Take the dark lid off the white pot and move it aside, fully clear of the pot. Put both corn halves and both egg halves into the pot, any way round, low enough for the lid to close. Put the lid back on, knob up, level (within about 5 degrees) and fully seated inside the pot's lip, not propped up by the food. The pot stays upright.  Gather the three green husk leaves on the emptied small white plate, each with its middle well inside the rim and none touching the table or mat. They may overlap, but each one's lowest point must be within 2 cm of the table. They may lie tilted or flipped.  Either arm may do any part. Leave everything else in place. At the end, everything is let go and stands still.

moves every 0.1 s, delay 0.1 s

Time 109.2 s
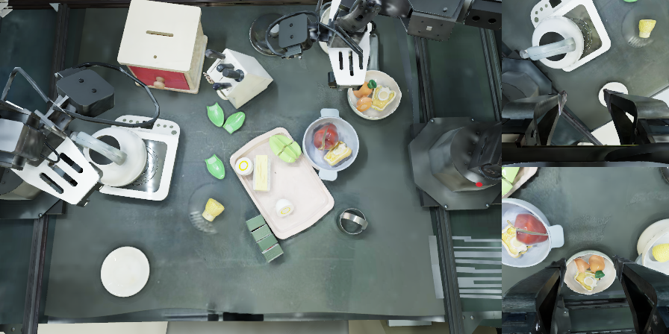C579 R542645324500600503499497600049 L439620270499600500421499561043

R468497469500492501500
R467498469501492501500
R467498469501492501500
R468499469501492501500
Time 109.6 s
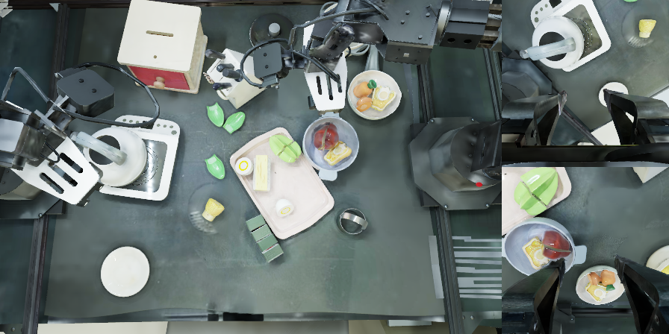C579 R531645314500600502489498599050 L439620270499600500421499561043

R468499469500492501500
R468499469500491501500
R468500468500491501506
R468499467500492501506
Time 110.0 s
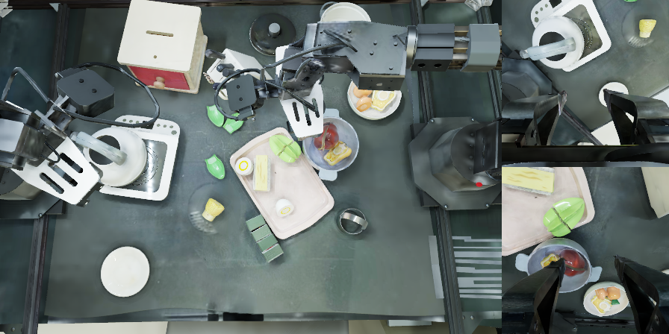C579 R521646304500600502479498598051 L439620270499600500421499561043

R469500467500492501505
R469501467500491501500
R469501467500489501500
R469501468500487501500
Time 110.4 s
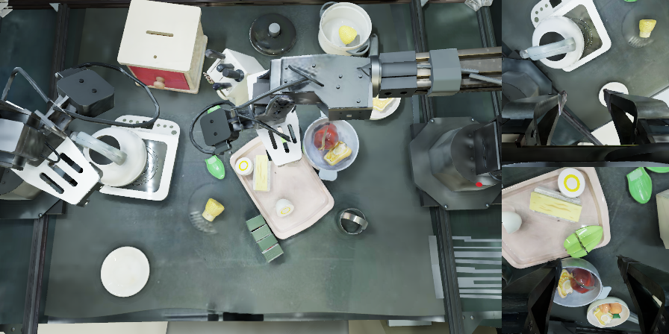C579 R512647293500600502470498595057 L439620270499600500421499561043

R469501467500485502500
R468502466500483502500
R468503467500482502500
R470504467500481501500
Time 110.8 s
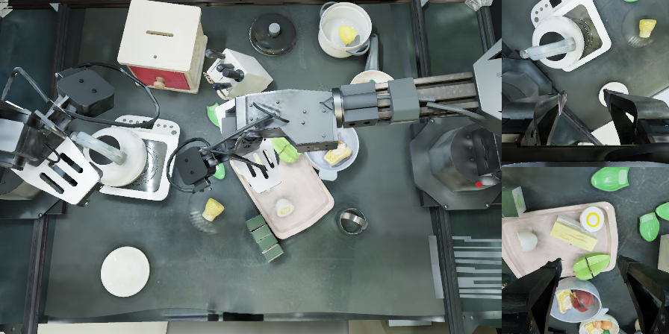C579 R501650283500600502454498589057 L439620270499600500421499561043

R470504467500483502500
R471505467500484502500
R481501477500489502500
R483501479500490502500
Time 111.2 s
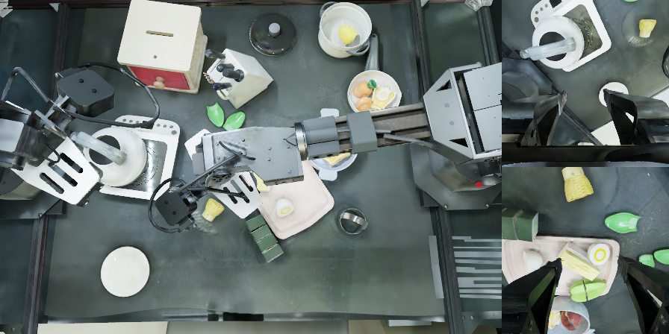C579 R492654273500600502437498578057 L439620270499600500421499561043

R482502481500491502500
R482503480500491502500
R488499483500493502500
R491501487500493502500
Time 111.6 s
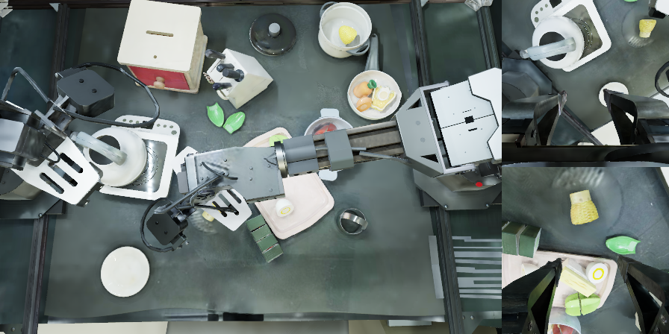C579 R487657269500600502431499572057 L439620270499600500421499561043

R492501489500493502500
R492502489500493503500
R493500490500494503500
R493499490500494503500
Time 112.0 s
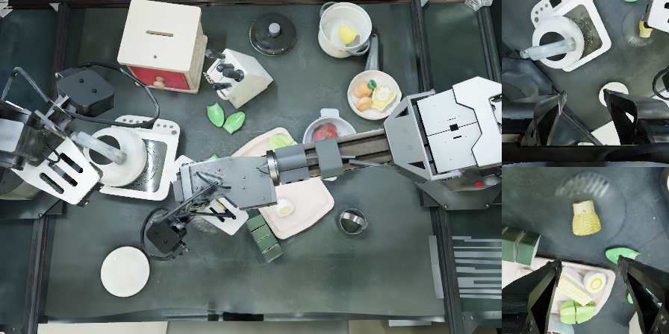C579 R486660267500600502426499567057 L439620270499600500421499561043

R494499490500494502500
R494499490499495502500
R494498491499495503500
R495496491500497503500
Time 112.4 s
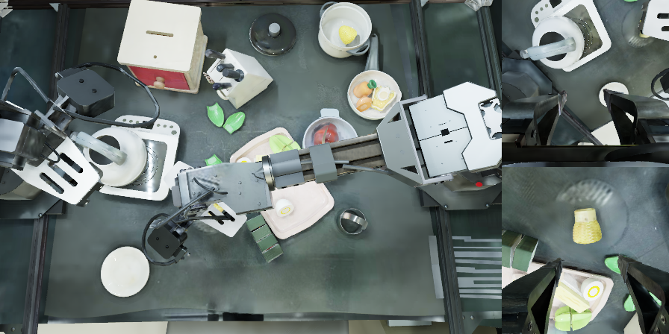C579 R485663266500600502423499563057 L439620270499600500421499561043

R496493491500498503500
R497492492
R497492493
R497492493
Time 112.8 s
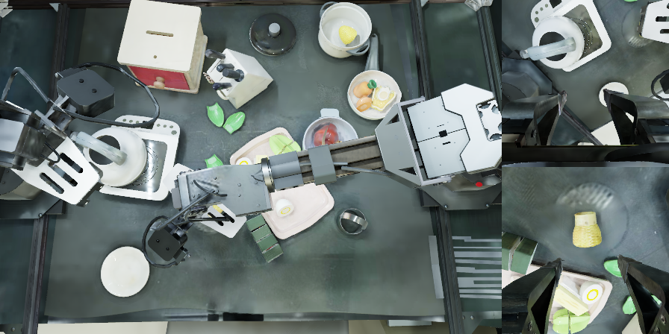C579 R484663265500600502422498562057 L439620270499600500421499561043

R497492493
R498492493
R497492493
R498493494
R497492494
R497492496
R497492496
R498493496
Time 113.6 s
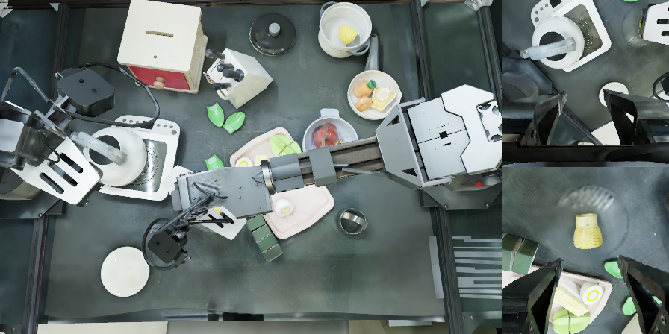C579 R484663265499600502422498562057 L439620270499600500421499561043

R498494497
R498494497
R498494497
R498494497
R499493497
R498494498
R499494498
R499494498
R499494499
R499494499
R499495500
R499495499
R499495499
R500495500
R499495500
R499495500
R500495500
R499495500
R499495500
R499495500
R499495499
R499495500
R499495500
R500496500
R499508502
R499520504
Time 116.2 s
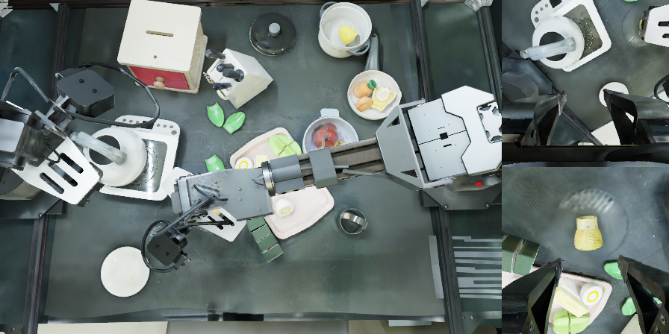C579 R483663264498600502421497562057 L439620270499600500421499561043

R500530505
R502536505
R504532506
R504524505
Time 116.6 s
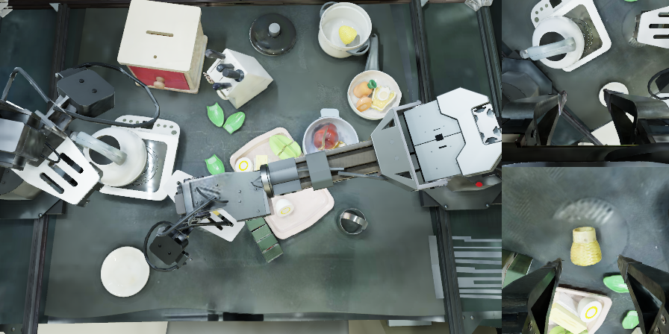C579 R482670264495600502421495561057 L439620270499600500421499561043

R504519505
R505518505
R504514505499500498462
R505512505500500497462
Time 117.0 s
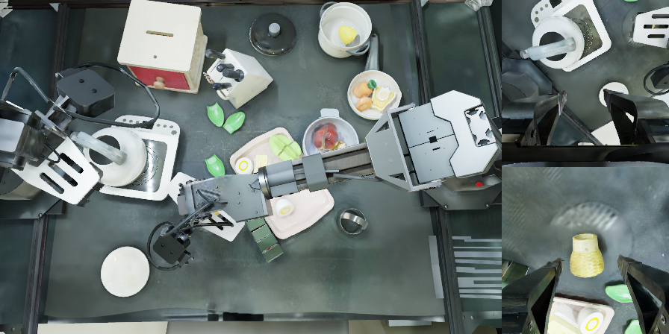C579 R482674263495600502421495561051 L439620270499600500421499561043

R505510505500501497475
R505510505500501497488
R504509505500501498489
R505509506500501497489
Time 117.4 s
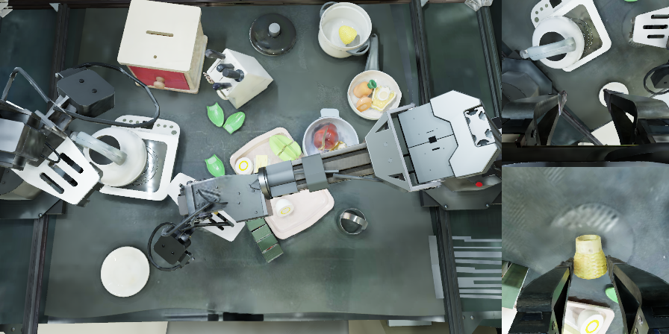C579 R482674263495600501421495561031 L439620270499600500421499561043

R505509506
R504509506
R505509506
R505509506
R504509505
R504491506501501497490
R502472506501500497490
R508459515503499497490
R515452524504499498490
R520458531503499499490
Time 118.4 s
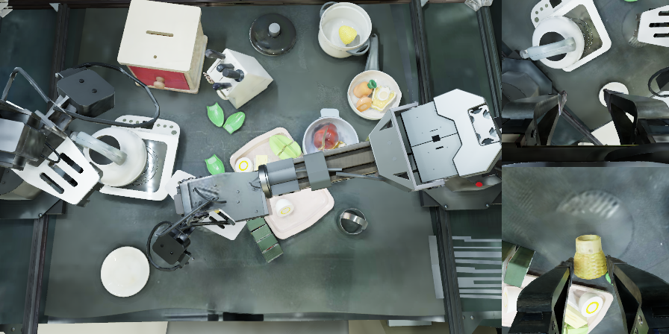C579 R484666265499600504420497559031 L439620270499600500421499561043

R524469536
R528482538502501498490
R529487538502500498490
R529490536
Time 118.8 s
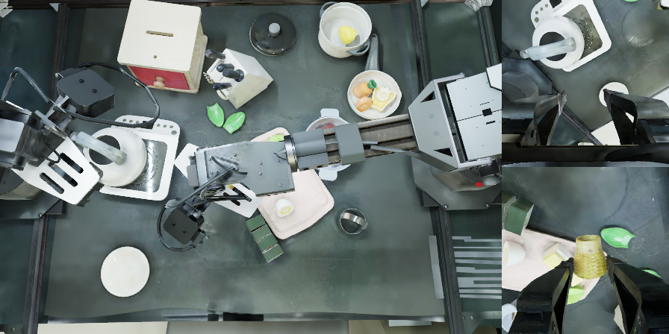C579 R492656275500600507419496558031 L439620270499600500421499561043

R529491536502500499490
R530493536502500498490
R530494536502500498490
R531494536502500498490
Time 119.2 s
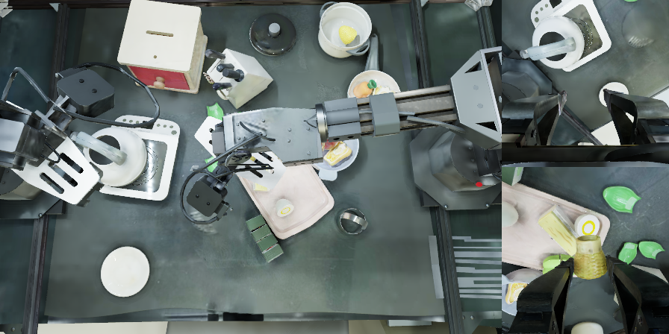C579 R501653287501600509418496557031 L439620270499600500421499561043

R530494536
R531495535502501498490
R531496535502501497490
R532497535502500497490
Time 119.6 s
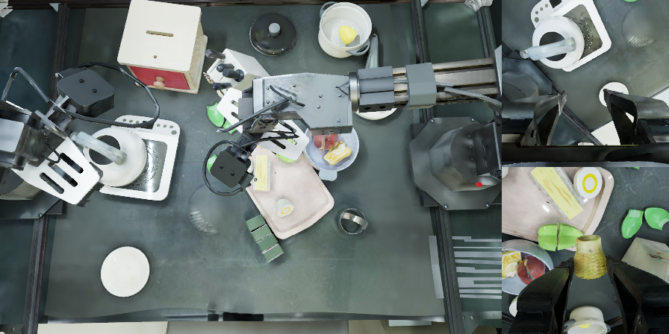C579 R509649298501599511417495556031 L439620270499600500421499561043

R532497534502500497490
R531497535502500498490
R531498535501500497490
R531499536501500497490
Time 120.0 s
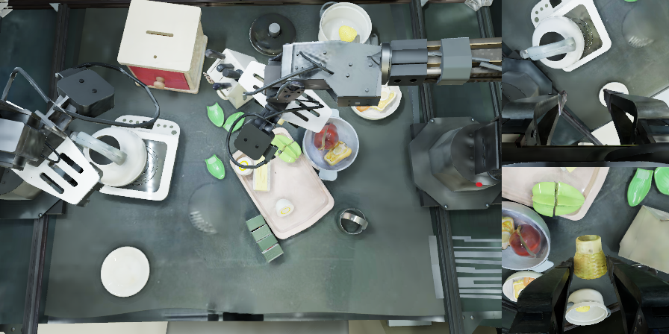C579 R518647309502599514416494555031 L439620270499600500421499561043

R532501536501501497490
R532501535502501497490
R531502535502501497490
R531503535501500496490
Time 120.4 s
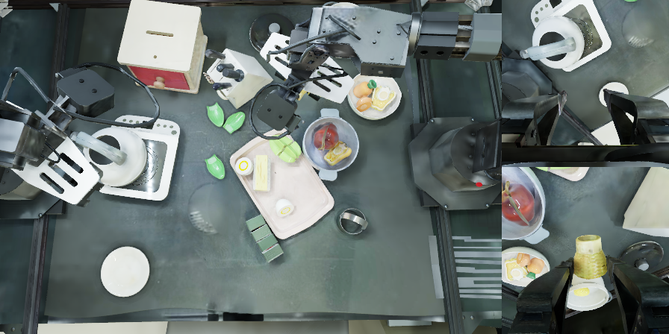C579 R527645321503599516416494554031 L439620270499600500421499561043

R531504535501500496490
R531505536501500496490
R530506536502500496490
R530507536502500496490
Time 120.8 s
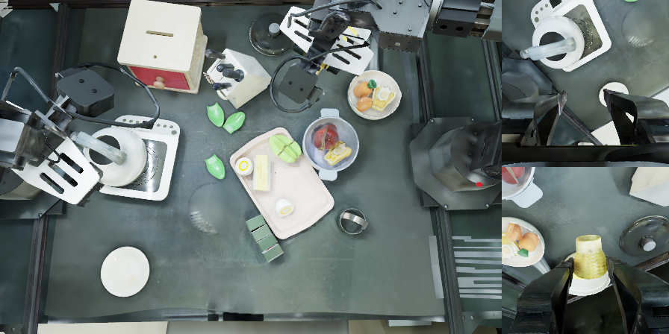C579 R536644334505598519415494552031 L439620270499600500421499561043

R530507535502500496490
R530509536502500495490
R530510536502500495490
R528511535502499495490
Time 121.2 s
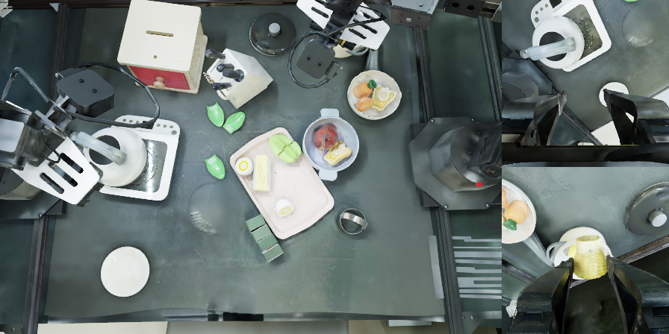C579 R543644346507597523414494551031 L439620270499600500421499561043

R528512535502499495490
R529515535502500495490
R529517535501500495490
R521516523500500495490
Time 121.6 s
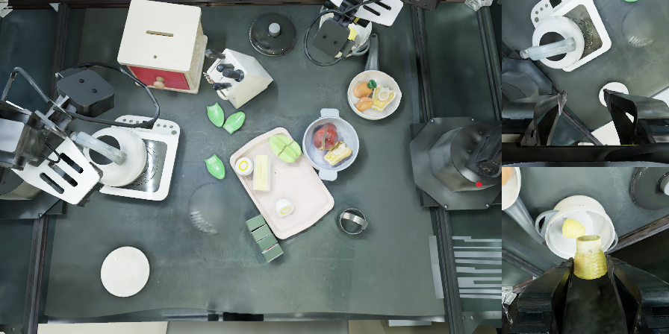C579 R550644359508595529413493548031 L439620270499600500421499561043

R519518520499500495490
R517519518499500495490
R518519519499500496490
R517517514499501496490
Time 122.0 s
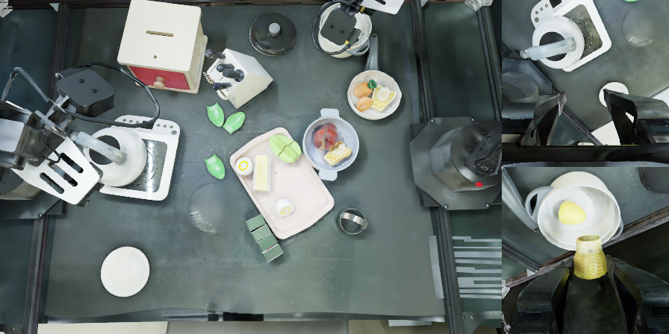C579 R555647367510595531412494547031 L439620270499600500421499561043

R514519509499501496490
R511520506498500496490
R512522505498500496490
R512520504498500496490
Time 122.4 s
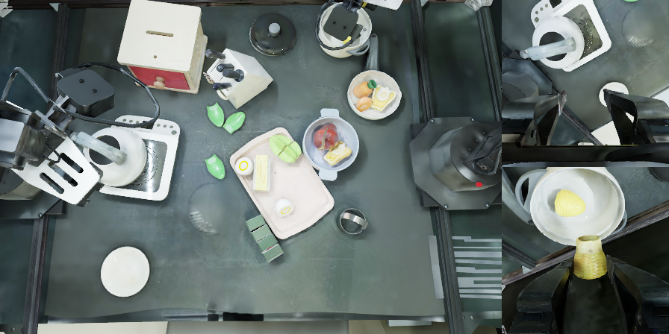C579 R556649371511594533412494547031 L439620270499600500421499561043

R511519504498500496490
R512519503498500496490
R512519504498501496490
R511519503498501496490
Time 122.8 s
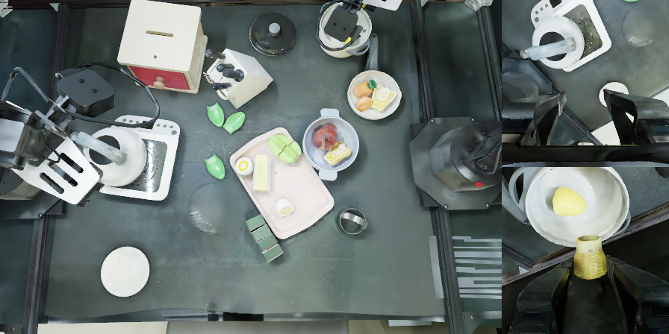C579 R557652372511593534411494546031 L439620270499600500421499561043

R511517501498501496490
R510514499498501496490
R510513498497501497490
R509513498497502497490
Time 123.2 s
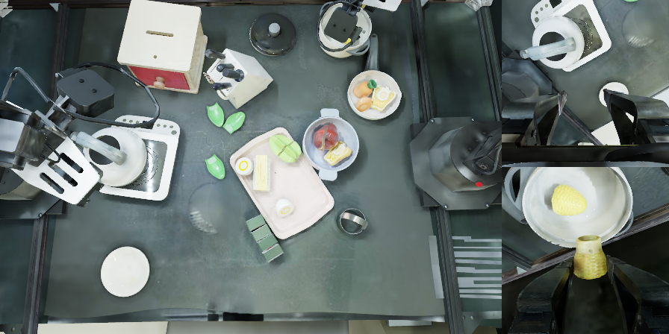C579 R558653373512593535411494545031 L439620270499600500421499561043

R509512498497502497490
R509512498497502497490
R509512498497501497490
R509511499497501497490
R509512499497502497490
R508511499497502497490
R508511499497502497490
R508510499498501498490
R508511499498501498490
R508511499498501497490
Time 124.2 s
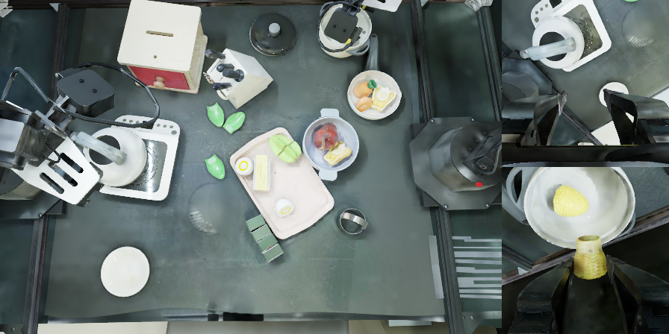C579 R558654373512593534411495545031 L439620270499600500421499561043

R508510498497501497490
R509510498497502497490
R508510499498501497490
R507510499498501498490
R508510499498502498490
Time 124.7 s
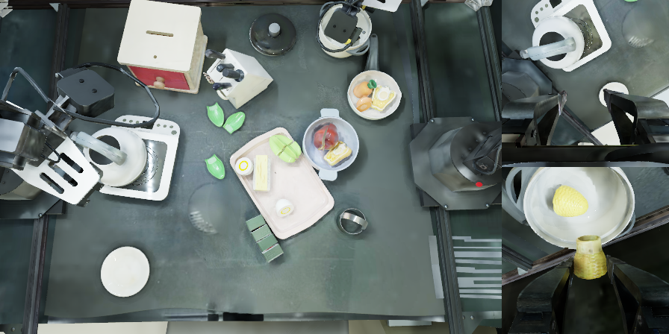C579 R558654373512593534411495545031 L439620270499600500421499561043

R508511498497502497490
R509510499497502497490
R509510499498501497490
R508510500498501498490
R507510499498501498490
R508510498497501497490
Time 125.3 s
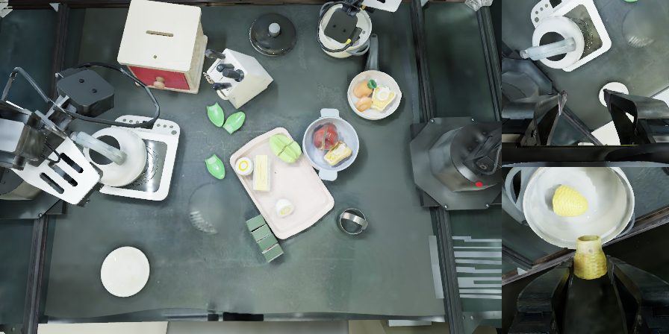C579 R558654373512593535411495545031 L439620270499600500421499561043

R509510499497502497490
R509510499497502497490
R508510499498502497490
R508510499498502498490
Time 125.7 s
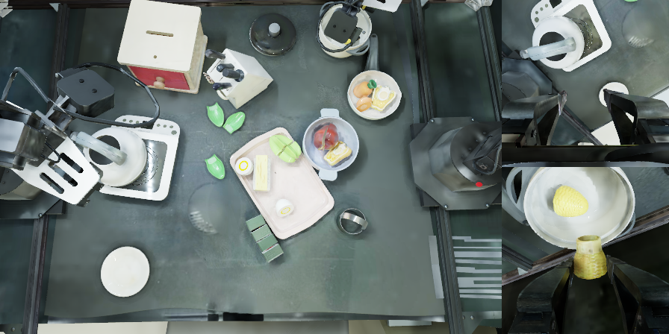C579 R558654373512593534411495545031 L439620270499600500421499561043

R506511498497506502490
R505512496497511507490
R504513495496515511490
R504512494495517513490
R504510493494519513490
